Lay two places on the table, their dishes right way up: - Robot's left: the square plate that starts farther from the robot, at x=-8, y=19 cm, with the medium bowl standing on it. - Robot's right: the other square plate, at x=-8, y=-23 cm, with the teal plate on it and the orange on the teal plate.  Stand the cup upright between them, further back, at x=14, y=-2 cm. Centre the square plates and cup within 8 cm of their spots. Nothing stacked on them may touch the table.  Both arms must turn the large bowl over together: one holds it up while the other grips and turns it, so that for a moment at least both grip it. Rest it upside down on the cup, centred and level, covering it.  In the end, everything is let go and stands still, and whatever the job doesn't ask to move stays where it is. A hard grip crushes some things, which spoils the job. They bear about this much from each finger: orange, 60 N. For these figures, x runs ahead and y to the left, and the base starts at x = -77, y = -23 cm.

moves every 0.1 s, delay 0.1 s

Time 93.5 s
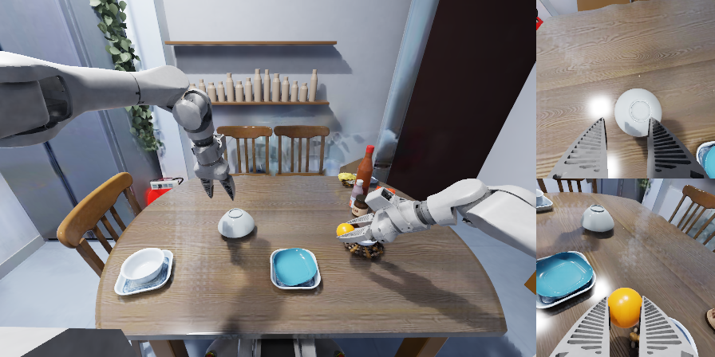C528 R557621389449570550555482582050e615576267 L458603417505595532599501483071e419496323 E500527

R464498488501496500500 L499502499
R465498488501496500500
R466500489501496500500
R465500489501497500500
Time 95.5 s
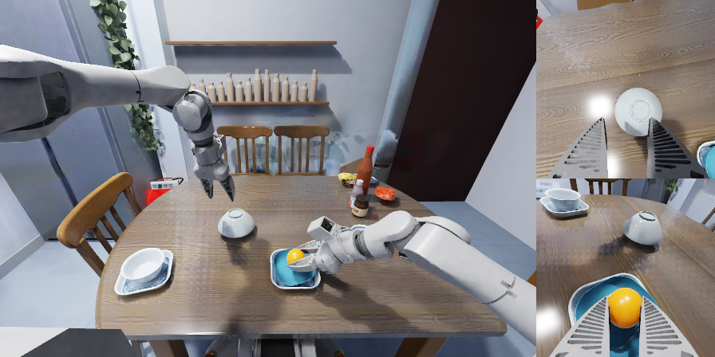C528 R519634375445570545547482586050e604586265 L458603416505595531599501483071e420495323 E500527

R497507499
R497505499
R498502499
R498501500
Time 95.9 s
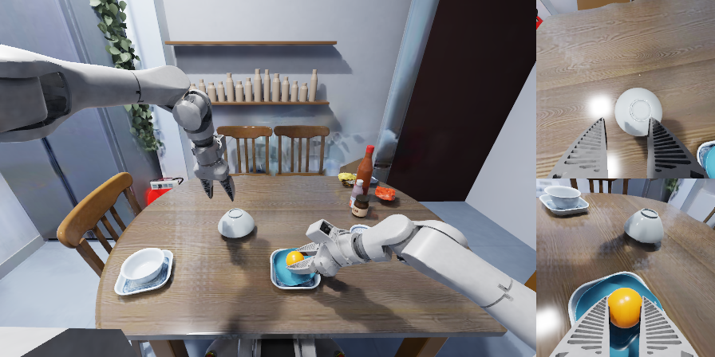C528 R518635375445570545547482586050e604586265 L458603416505595531599501483071e420495323 E500527

hold
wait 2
R499502501
R500503500
R500504500
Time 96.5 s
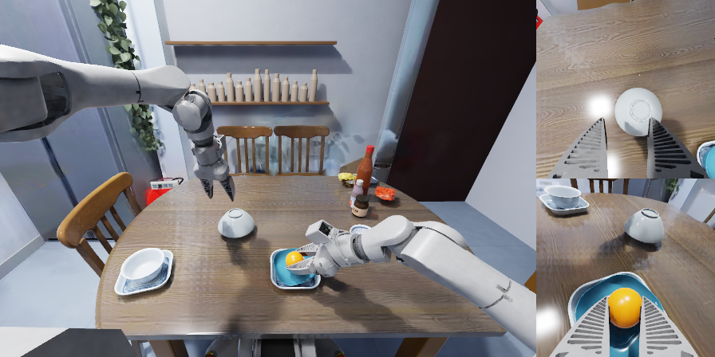C528 R518636375444570545547482587050e603587265 L458603416505595531599501483071e420495323 E500527

R500505500
R500505500
R499503500
R499502500
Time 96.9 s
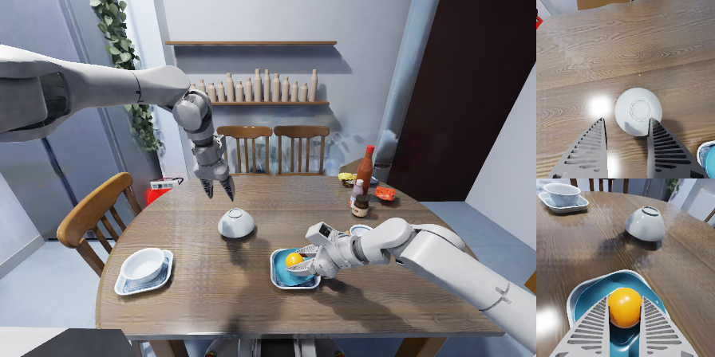C528 R518638375445570545547482586050e603587264 L458603416505595531599501483071e420495323 E500527

hold
hold
R500501500500499500514
R500500500500499500514
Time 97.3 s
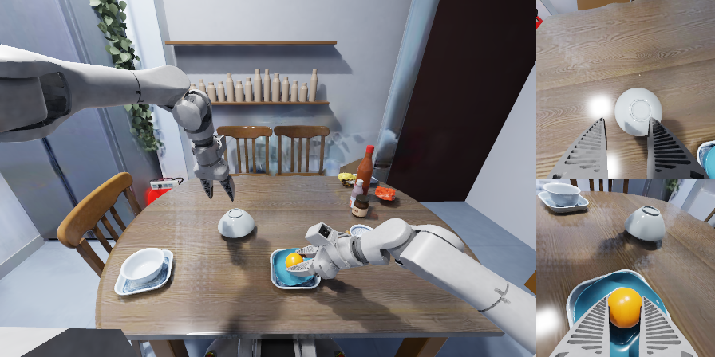C528 R518638375444570545547482587054e603587264 L458603416505595531599501483071e420495323 E500527

R502495498500499500509
R504490497
R510480494
R514474489
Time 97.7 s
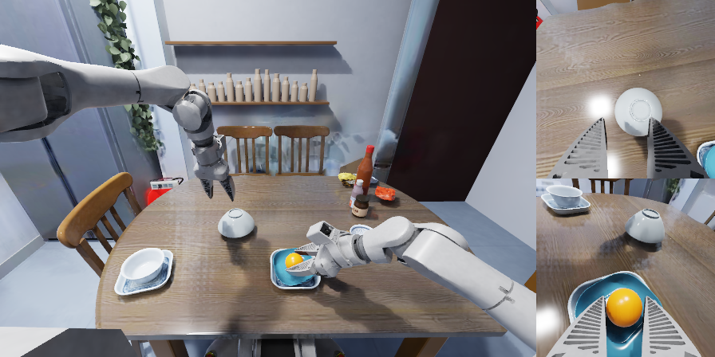C528 R519633374444570545546481587062e606585264 L458603416505595531599501483071e420495323 E500527

R520466486
R524462483
R523467484
R520473485
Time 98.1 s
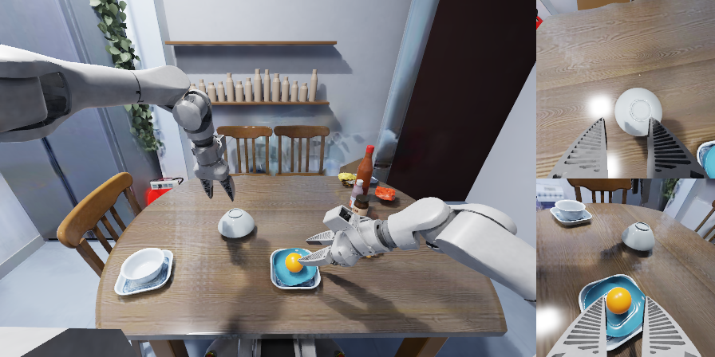C528 R528618370444569545546481587062e611581262 L458603416505595531599501483071e420495323 E500527

R515481489
R510488491
R505494494
R501499497
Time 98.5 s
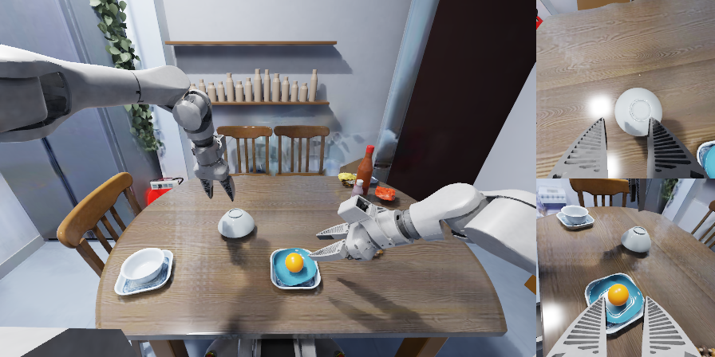C528 R533612367444570545546481587062e614578260 L458603416505595531599501483071e420495323 E500527

R500500498
hold
hold
hold
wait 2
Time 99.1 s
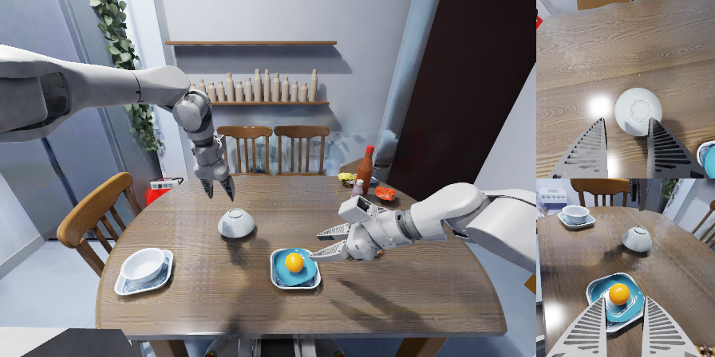C528 R533612366444570544546482587062e615578260 L458603416505595531599501483071e420495323 E500527

hold
hold
hold
hold
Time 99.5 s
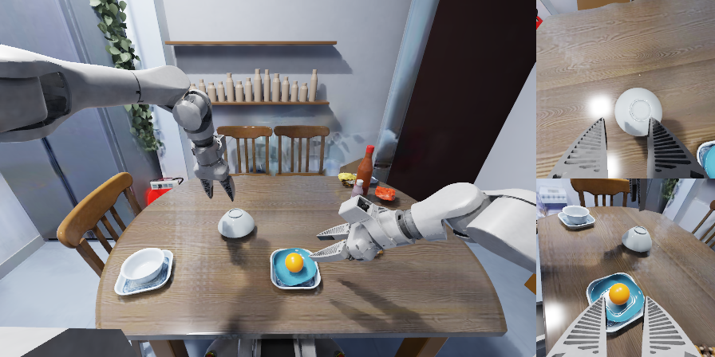C528 R533612366444570544546482587062e615578260 L458603416505595531599501483071e420495323 E500527

hold
hold
hold
hold
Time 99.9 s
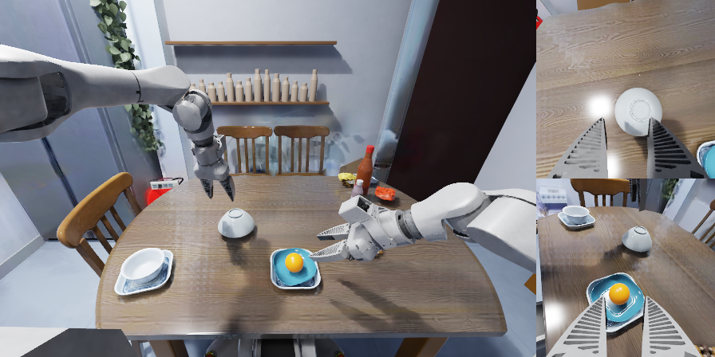C528 R533612366444570544546482587062e615578260 L458603416505595531599501483071e420495323 E500527

hold
hold
hold
hold
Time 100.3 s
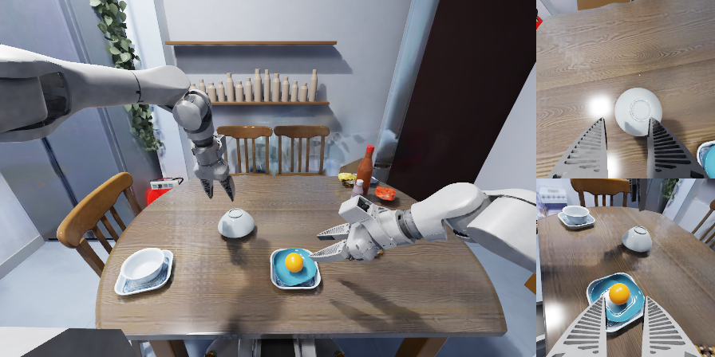C528 R533612366444570544546482587062e615578260 L458603416505595531599501483071e420495323 E500527

done
